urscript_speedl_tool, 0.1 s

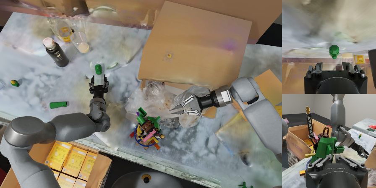R 130 901 249, -90 40 -18, -28 -22 94, 11. L -225 1088 500, -10 36 93, -99 0 -11, 56. Camera 1158, 0 94 34, 100 0 0

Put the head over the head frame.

speedl(in_tool([-0.002, -0.004, 0.005, 0.01, 0.01, 0.02]), a=5) # right
rq_move(226) # right
speedl(in_tool([0.018, 0.025, 0.028, -0.05, -0.07, -0.06]), a=5) # left
rq_move(116) # left
